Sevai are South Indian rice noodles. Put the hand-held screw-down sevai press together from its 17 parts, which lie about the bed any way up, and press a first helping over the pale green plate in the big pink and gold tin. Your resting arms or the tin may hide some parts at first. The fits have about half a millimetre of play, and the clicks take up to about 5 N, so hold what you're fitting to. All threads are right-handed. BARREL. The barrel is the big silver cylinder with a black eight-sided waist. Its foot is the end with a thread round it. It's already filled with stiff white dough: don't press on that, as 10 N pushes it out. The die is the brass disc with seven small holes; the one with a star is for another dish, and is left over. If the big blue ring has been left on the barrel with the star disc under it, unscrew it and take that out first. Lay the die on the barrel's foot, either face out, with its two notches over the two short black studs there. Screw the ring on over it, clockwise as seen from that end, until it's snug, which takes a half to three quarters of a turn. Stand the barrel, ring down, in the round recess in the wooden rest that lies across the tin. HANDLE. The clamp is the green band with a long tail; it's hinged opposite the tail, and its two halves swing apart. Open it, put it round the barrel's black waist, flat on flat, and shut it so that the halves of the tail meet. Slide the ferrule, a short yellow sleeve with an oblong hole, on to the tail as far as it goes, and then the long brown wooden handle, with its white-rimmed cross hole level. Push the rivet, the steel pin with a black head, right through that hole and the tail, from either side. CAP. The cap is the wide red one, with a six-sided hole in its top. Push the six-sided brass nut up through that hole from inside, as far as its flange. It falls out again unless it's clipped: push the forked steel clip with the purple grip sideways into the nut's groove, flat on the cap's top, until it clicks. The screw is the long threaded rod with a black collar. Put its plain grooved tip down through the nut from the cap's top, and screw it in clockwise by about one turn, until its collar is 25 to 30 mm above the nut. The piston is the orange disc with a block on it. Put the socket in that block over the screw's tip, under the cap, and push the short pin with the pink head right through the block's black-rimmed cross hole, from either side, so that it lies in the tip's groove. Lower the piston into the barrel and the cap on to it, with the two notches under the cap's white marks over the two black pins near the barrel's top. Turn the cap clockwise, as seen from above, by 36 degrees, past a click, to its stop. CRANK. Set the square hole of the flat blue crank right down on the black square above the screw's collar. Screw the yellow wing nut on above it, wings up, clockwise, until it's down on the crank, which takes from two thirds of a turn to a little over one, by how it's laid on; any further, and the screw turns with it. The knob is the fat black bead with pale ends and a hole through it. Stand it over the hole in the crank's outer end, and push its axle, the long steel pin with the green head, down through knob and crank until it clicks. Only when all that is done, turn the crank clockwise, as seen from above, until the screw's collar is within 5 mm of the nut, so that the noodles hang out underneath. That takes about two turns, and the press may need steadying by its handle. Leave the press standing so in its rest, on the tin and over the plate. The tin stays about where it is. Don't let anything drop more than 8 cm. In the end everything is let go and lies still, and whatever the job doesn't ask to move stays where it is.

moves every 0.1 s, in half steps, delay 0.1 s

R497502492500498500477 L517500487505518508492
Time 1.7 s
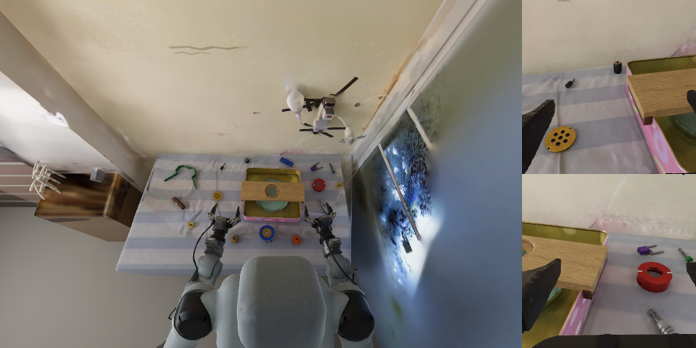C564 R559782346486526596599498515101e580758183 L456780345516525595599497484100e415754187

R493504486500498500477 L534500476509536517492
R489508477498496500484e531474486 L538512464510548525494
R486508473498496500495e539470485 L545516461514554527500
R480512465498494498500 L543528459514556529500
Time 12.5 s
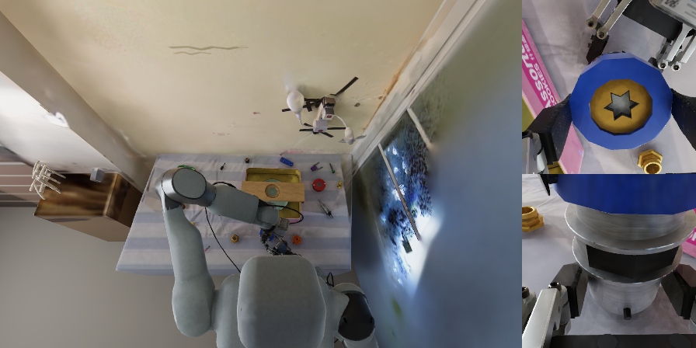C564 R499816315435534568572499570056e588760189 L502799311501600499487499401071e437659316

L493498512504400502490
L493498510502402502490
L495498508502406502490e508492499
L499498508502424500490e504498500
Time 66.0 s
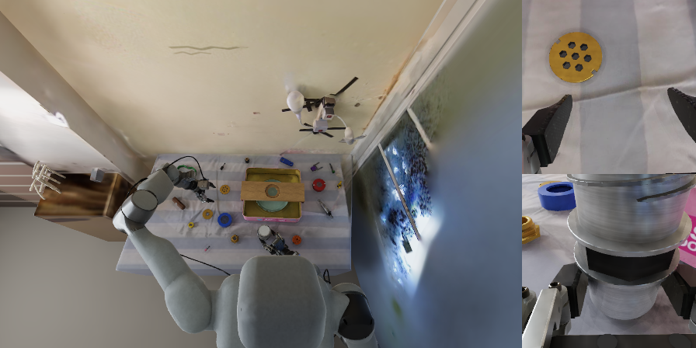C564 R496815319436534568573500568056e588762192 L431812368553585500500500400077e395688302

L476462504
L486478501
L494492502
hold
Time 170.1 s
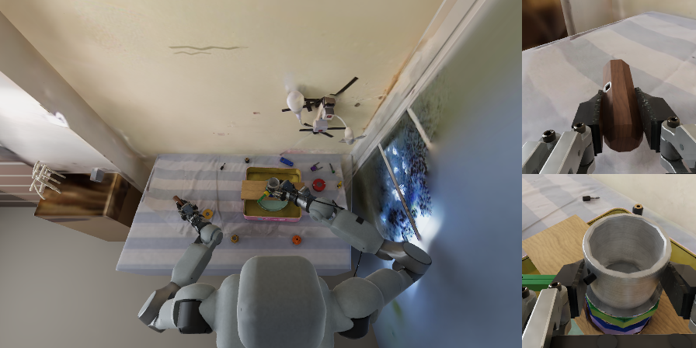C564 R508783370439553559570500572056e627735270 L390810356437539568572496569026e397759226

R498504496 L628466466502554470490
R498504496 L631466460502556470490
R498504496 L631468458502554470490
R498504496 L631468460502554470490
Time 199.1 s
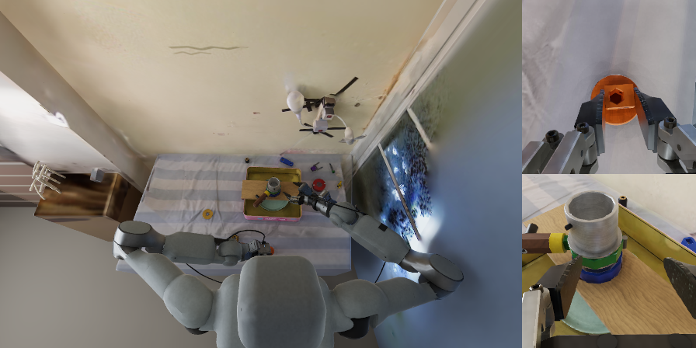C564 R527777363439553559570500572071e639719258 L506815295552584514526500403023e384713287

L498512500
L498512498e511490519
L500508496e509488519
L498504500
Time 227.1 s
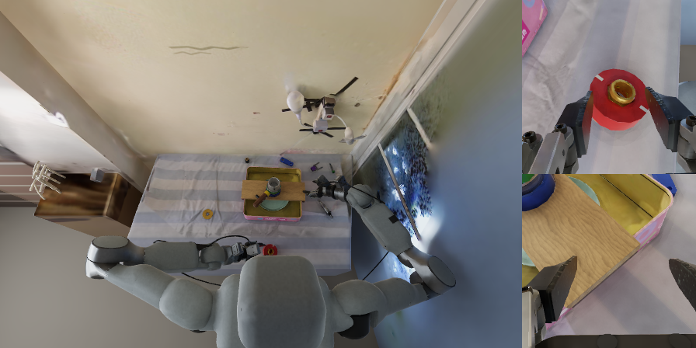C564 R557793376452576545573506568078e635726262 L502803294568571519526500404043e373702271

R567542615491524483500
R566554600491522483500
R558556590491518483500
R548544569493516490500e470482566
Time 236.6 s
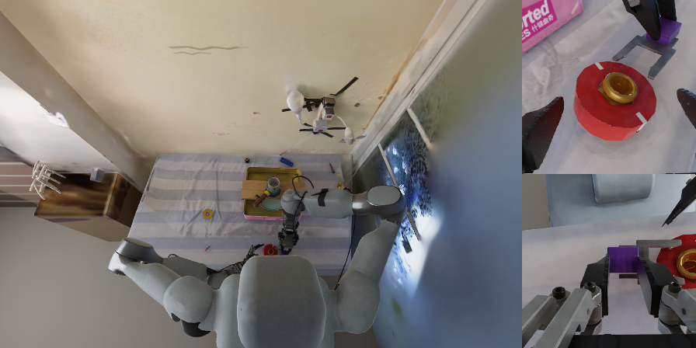C564 R523807292492586449401498512025e602696313 L507814295569553549557502418089e380724275

L502506504
L498502502
hold
L498502502500500500464
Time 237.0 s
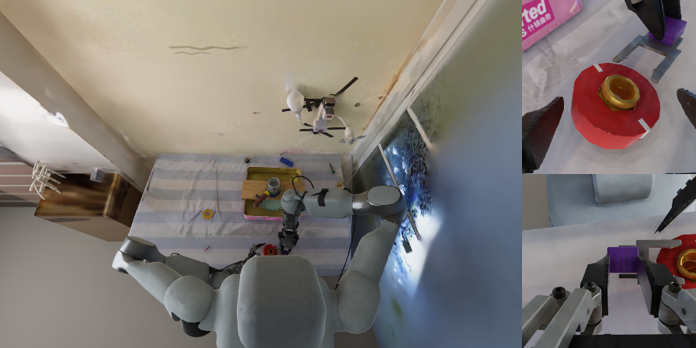C564 R523807292492586449401498512025e602696313 L508815295569553549557502418089e381725276

L498500502500500500464
L500500500500500500473
L500500500500500500483
L500500500500500500483
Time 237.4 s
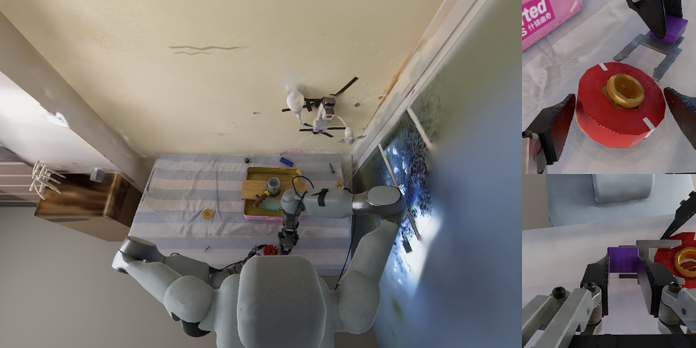C564 R523807292492586449401498512025e602696313 L508815295569553549557502418071e381725276

L500500500500500500483
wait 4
R496506502
R494510502504500502490
R492514499
R494514496504500500490
R496510496
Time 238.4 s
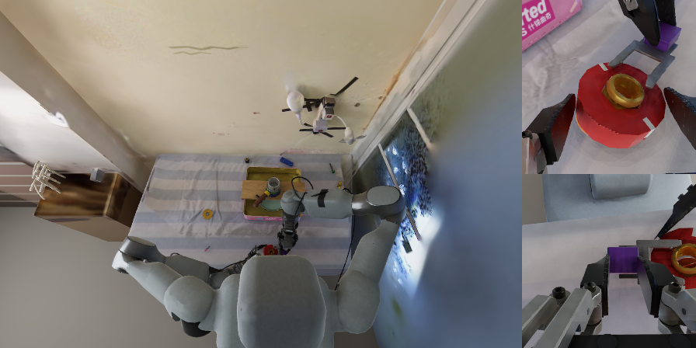C564 R522809293491587451401497513025e602696313 L508815295569553549557502418071e381725276

R498502494
R498502494
R500502496
R500502496
R500502496
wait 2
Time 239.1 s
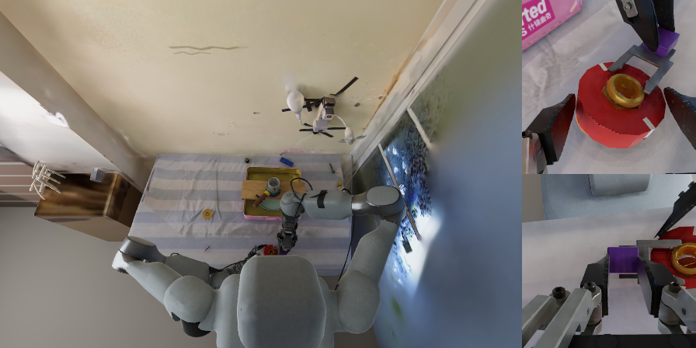C564 R522810292491587452401497512025e602697313 L508815295569553549557502418071e381725276

R500502500
R500504500
R500504500
R500500500
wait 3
R496500502
R492500501
R490500503
R490500505
R488500505
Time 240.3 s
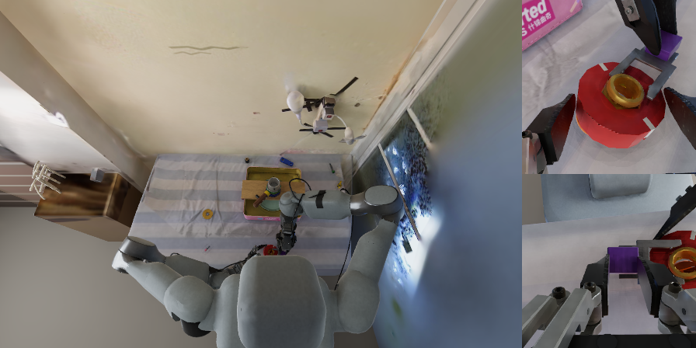C564 R521810292492587452401497512026e601697314 L508815295569554549557502418071e381725276

R500500500
R500500500
hold
hold
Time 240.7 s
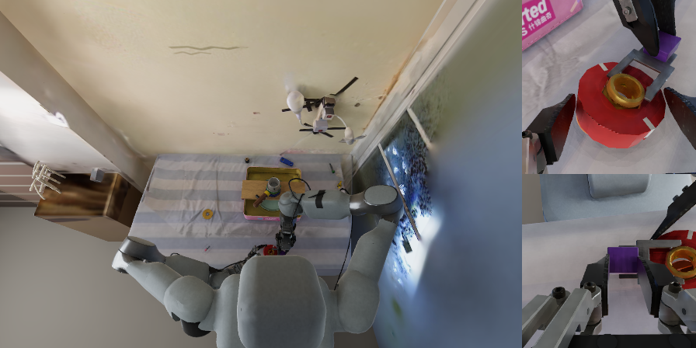C564 R520810292492587452401497512026e600697314 L508815295569554549557502418071e381725276

hold
R496500502
R492500501
R490500503
R488500503
R500500500
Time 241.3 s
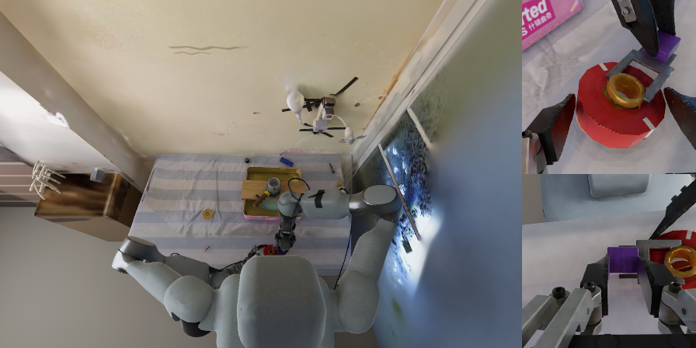C564 R520810292492587452401498512026e600697314 L508815295569554549557502418071e381725276

R500500500
hold
hold
R508500501
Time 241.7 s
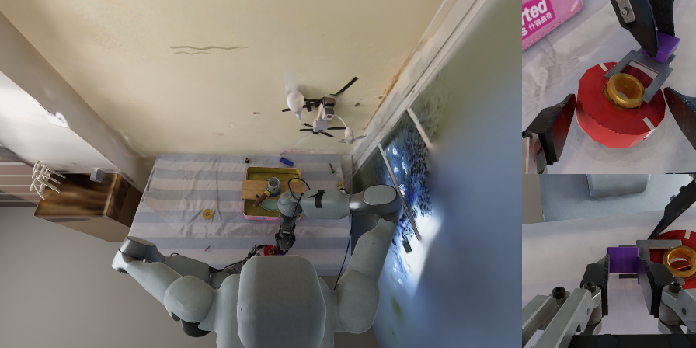C564 R520810292492587452401497512026e600697314 L508815295569554549557502418071e381725276

R516500501
R518500499
R510500501
R514492501
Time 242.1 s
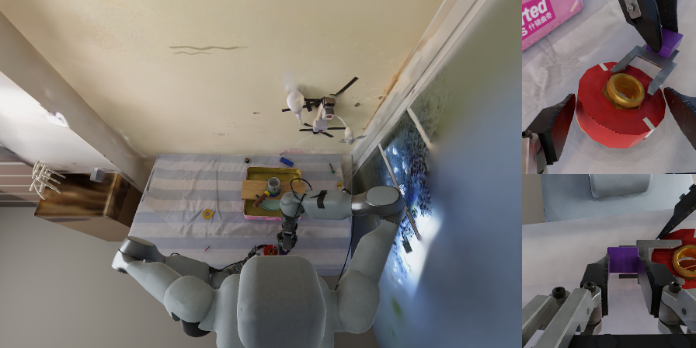C564 R522810292491587452401497513026e602697313 L508815295569554549557502418071e381725276

R520486499
R516488501
R506494500
hold
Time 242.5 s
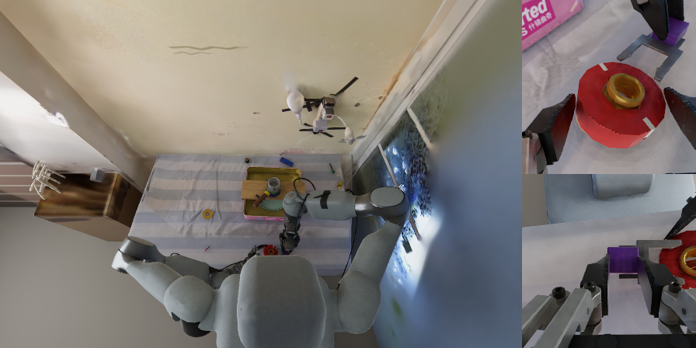C564 R524808292491587452401497513026e604696312 L508815295569554549557502418071e381725276

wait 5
R496504500
R492508499502500502490
R488510501
R488510499502500502490
R486512499
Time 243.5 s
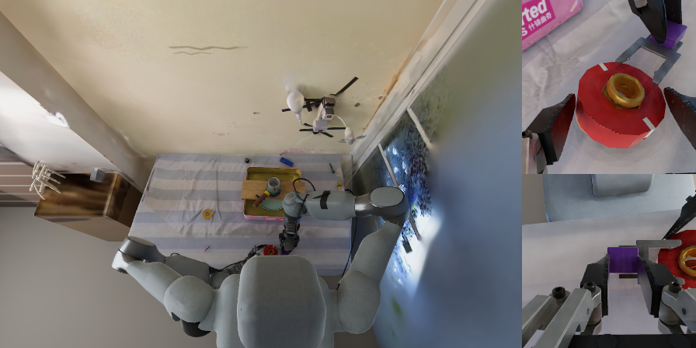C564 R523809292490588453401496512026e604696312 L508815295569554549557502418071e381725276

R490508499
R494504500
R496502504
R496502502
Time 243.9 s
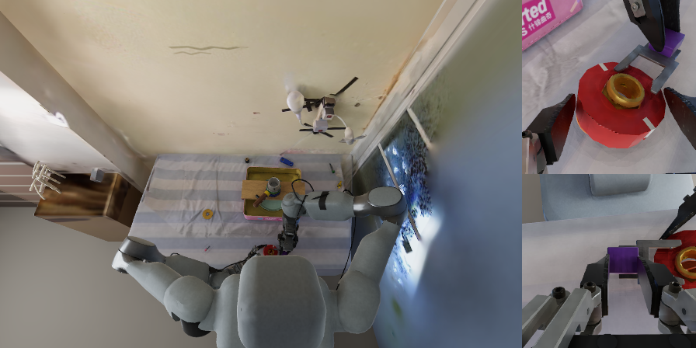C564 R523810292490588453401495512026e603697312 L508815295569554549557502418071e381725276

R498502502
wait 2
R498504500
R498504500
R498504500
R500500500
hold
R502498500
hold
R498498500
R494498502
R490498501
R490500503
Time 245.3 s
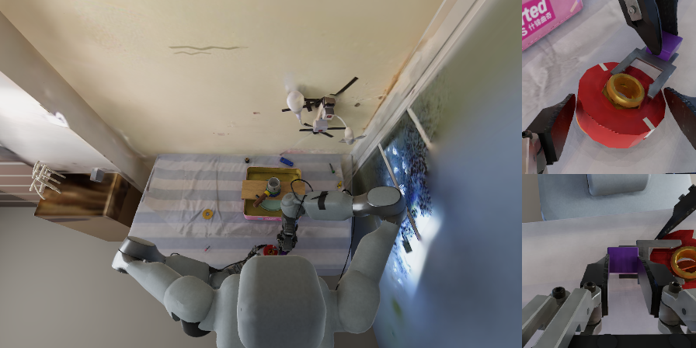C564 R521810292490588453401495512026e602697313 L508815295569554549557502418071e381725276

R492500503
R492500501
R488500501
R486500503
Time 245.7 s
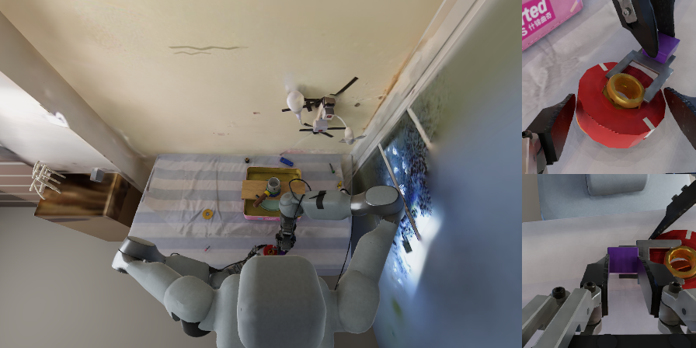C564 R520810292491588453401496512026e601697313 L508815295569554549557502418071e381725276

R500500500
R500500500500500500490
hold
hold
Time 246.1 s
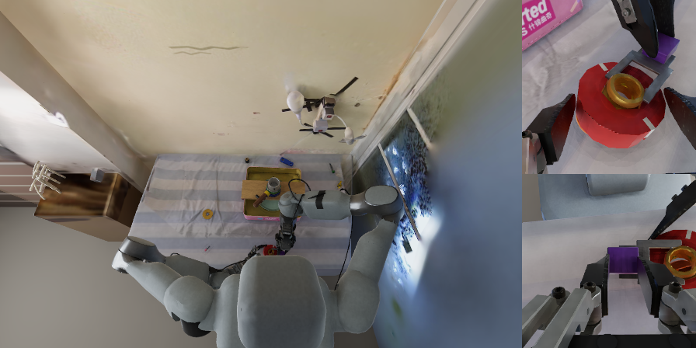C564 R520810292491588453401496512026e601697314 L508815295569554549557502418071e381725276

hold
R494500502
R492500501
R488500501
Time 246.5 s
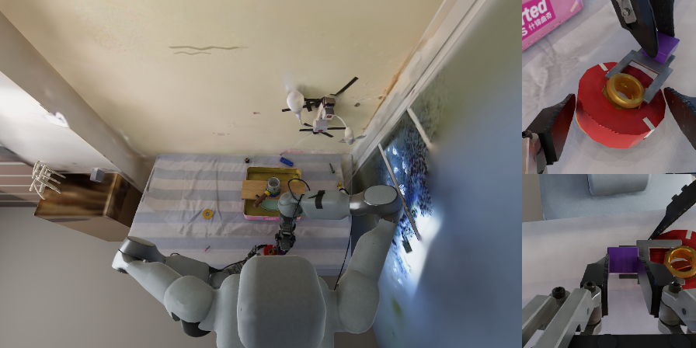C564 R520810292492588453401497511026e600697314 L508815295569554549557502418071e381725276

R484500501
R500500500500500500490
hold
hold
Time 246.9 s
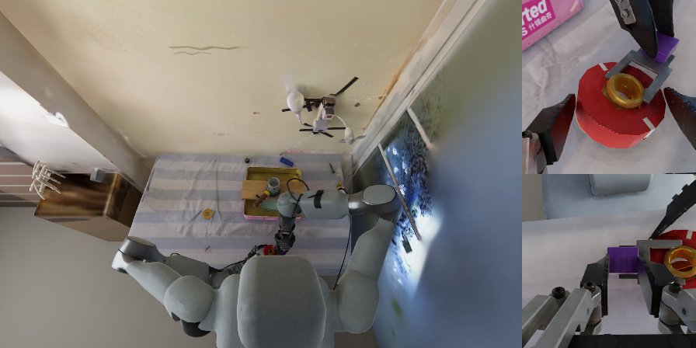C564 R520810292493588453401498511026e600697314 L508815295569554549557502418071e381725276

hold
R506500498
R514502499502502504490
R518502497502502504490
R512500497
R512492497
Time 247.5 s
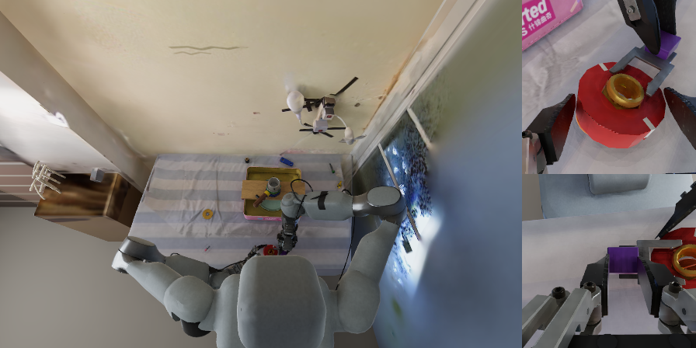C564 R522810292490588454401496512026e603697312 L508815295569554549557502418071e381725276

R520484497500502502490
R516488497
R508496499
hold
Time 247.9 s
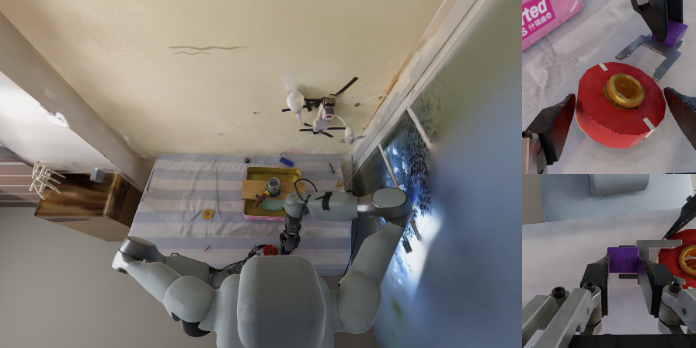C564 R524809292489588454401495513026e606696311 L508815295569554549557502418071e381725276

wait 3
R498502500
R492506499502500502490
R488510501
R486510497502500502490
R488508499
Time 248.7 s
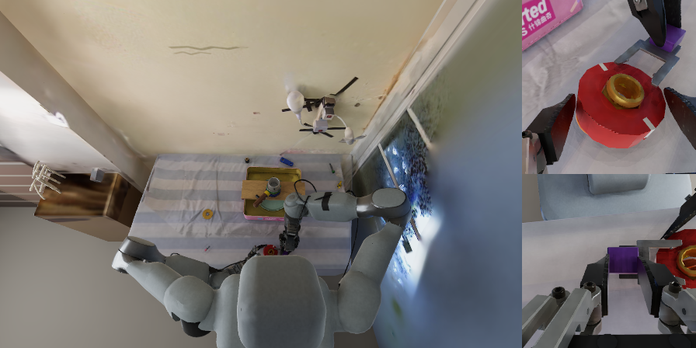C564 R523810292488588455401493513026e605696311 L508815295569554549557502418071e381725276

R494504500
R496502500
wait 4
R498502500
R498504500
R500506500
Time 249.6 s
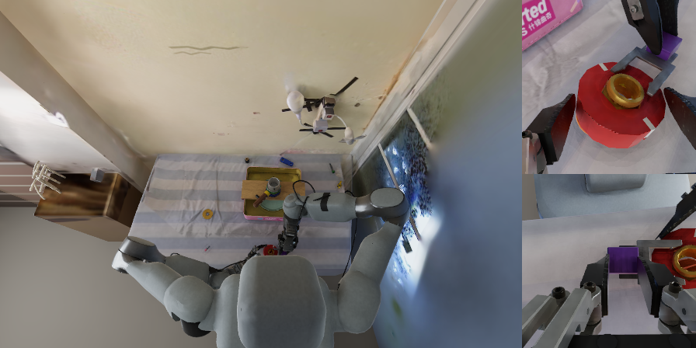C564 R522811292488588455401493513026e605697311 L508815295569554549557502418071e381725276

R500506500
R500500500
hold
R502498500
hold
R498500500
R494498502
R490498501
R490500501
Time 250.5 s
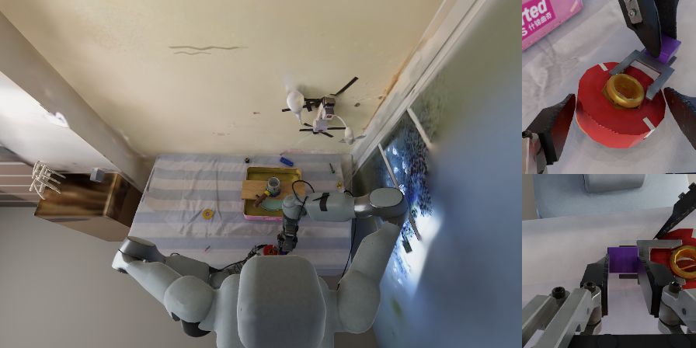C564 R521811292488588455401493513026e604697312 L508815295569554549557502418071e381725276

R492500501
R490500503
R488500503
R500500500
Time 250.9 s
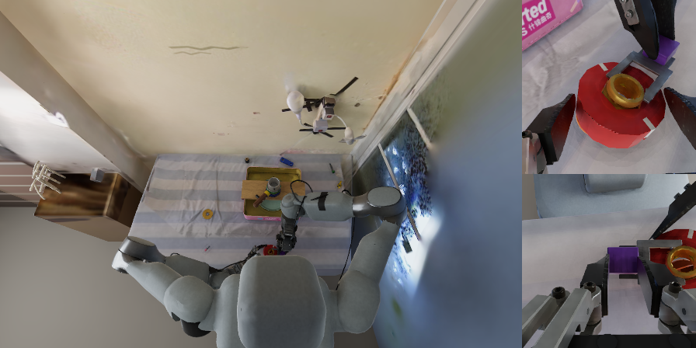C564 R520811292489588455401494512026e603697312 L508815295569554549557502418071e381725276

R500500500500500500490
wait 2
R496500502
R492500501
R488500501
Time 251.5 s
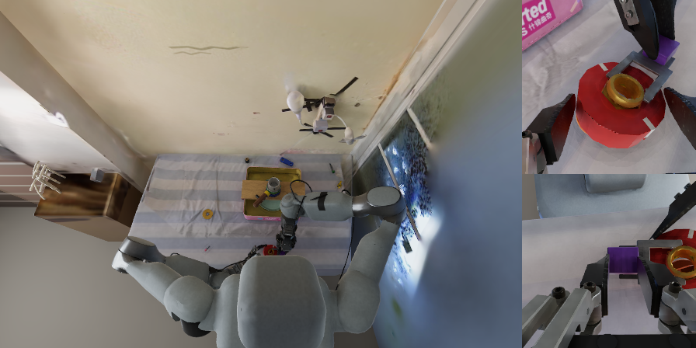C564 R520811292489588455401494512026e602697313 L508815295569554549557502418071e381725276

R486500503
R500500500500500500490
hold
hold
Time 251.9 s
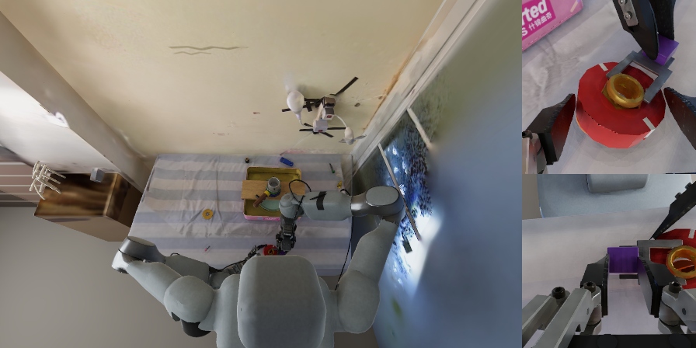C564 R520811292490588454401495511026e602697313 L508815295569554549557502418071e381725276

hold
R506500500
R512500499500502502490
R516498499500504504490
R520492497
R522486495
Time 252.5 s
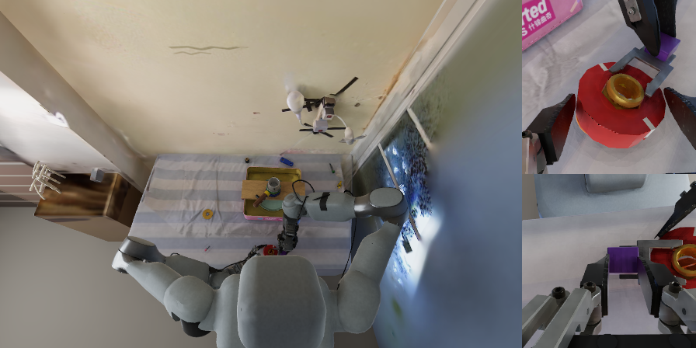C564 R523810292488588455401493513026e605697311 L508815295569554549557502418071e381725276

R512490497
R506496498
R504498498
R504498498
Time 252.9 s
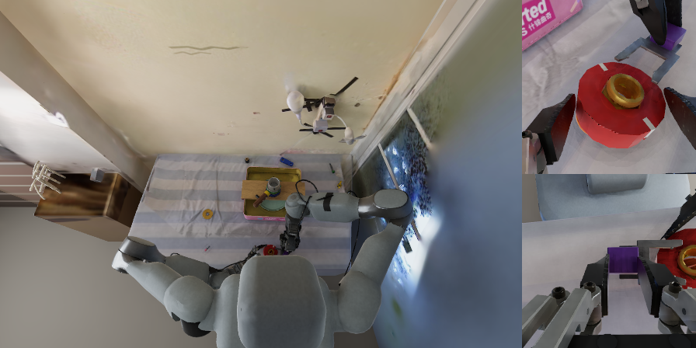C564 R524809292487588455401493513026e607696310 L508815295569554549557502418071e381725276

R504498498
hold
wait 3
R500498502500500498490 L500500500500500500518
R500498502498500496490 L500500500500500500518
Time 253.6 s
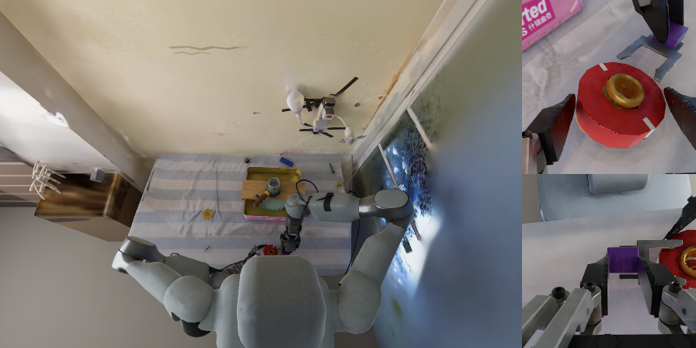C564 R525809291488588455401493513026e607696310 L508815295569554549557502418072e381725276

R498498504496500496490 L500500500500500500515
R500498506 L500500500500500500505
R500496504496500496490 L500500502512502501500
R500496504496500494490 L500498502524504502500
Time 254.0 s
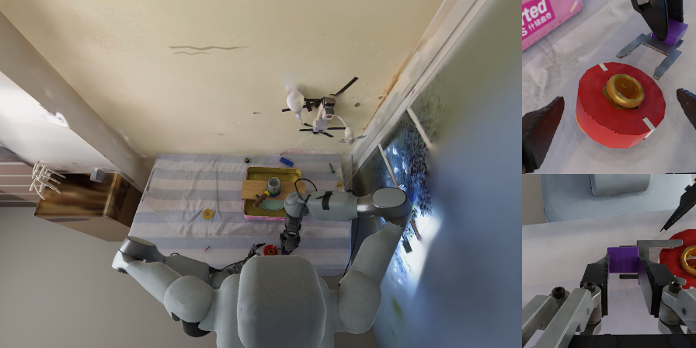C564 R525809292490587453401496513026e605696311 L508814296569552550556504418088e382726276

R500496506496500494490 L496504496526504504500
R500496506496500496490 L496506496526504504500
R500498506496500496490 L498506496528504504500
R500496504496500496490 L496508496528504504500
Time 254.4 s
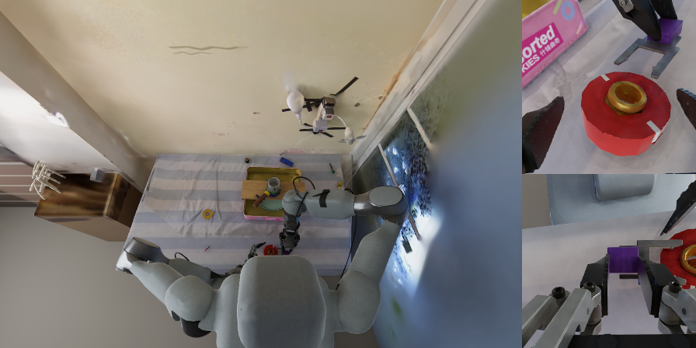C564 R525808292493586450401499513026e603695312 L508813297570542557554521418088e383730276

R498498504 L496510494514502503500
Re488494507 L496510496
hold
hold
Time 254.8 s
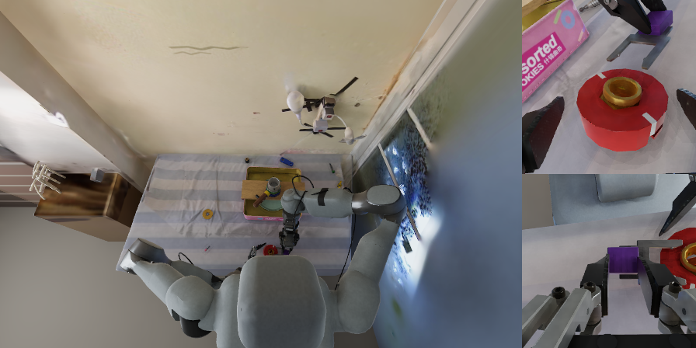C564 R525808293494586449401501513026e601695313 L508814296571538560552530420088e385733276

hold
hold
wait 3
L500500500500500500465
L500500500500500500465
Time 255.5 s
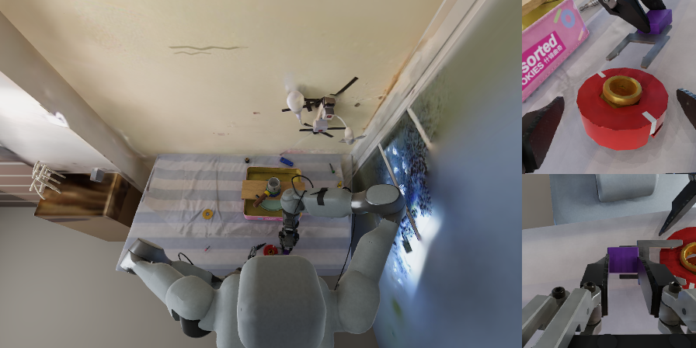C564 R525807293494586449401501513026e601694313 L508814296570538560552530420080e385733276

L500500500500500500474
L500500500500500500486
L500500500500500500486
L500500500500500500486
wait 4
L500500500496500496490
L500500500493500491490
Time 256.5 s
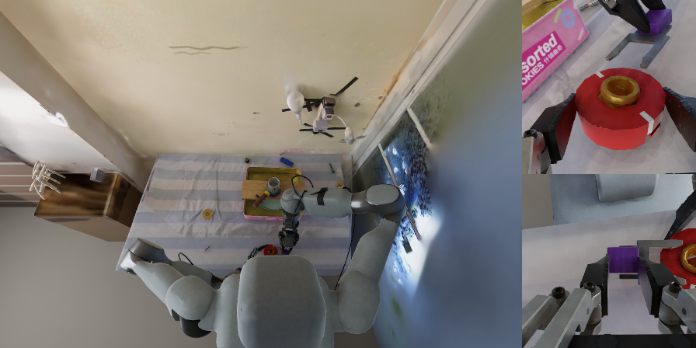C564 R525807293494586449401501513026e601694314 L508814296571538560553528420068e385733276

L498500502491500491490
L496500504491500491490
L498498504491500489490
L498498504491500489490
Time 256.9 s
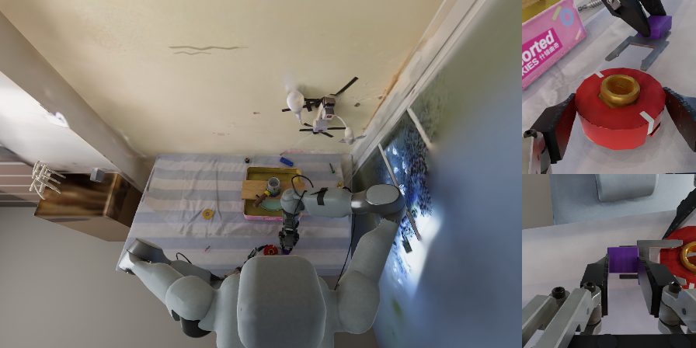C564 R525807293494586449401501513026e601694314 L508814295574537557554518418068e384732275

L496500504491500491490
L496500504491500491490
L496500506491500489490
L496500506491500489490
